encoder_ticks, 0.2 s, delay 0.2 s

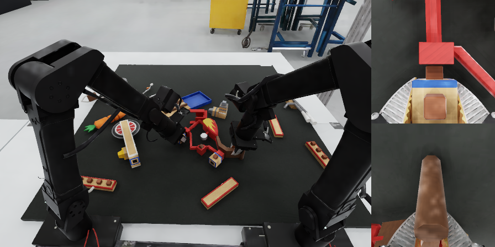R joints 25 94 52 -38 -8 111, 265 -141 53, 10 19 -98, -99 -5 -11, 14. L joints -33 105 51 -2 5 8, 338 49 35, 41 -37 -83, -67 -74 0, 31. Camera -195 -3 566, 75 4 -66, 4 -100 -1
2338,3121,2640,1619,1957,3310,14,1667,3242,2626,2030,2103,2135,31

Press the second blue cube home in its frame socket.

2336,3122,2641,1605,1953,3322,0,1662,3252,2643,2024,2096,2133,0
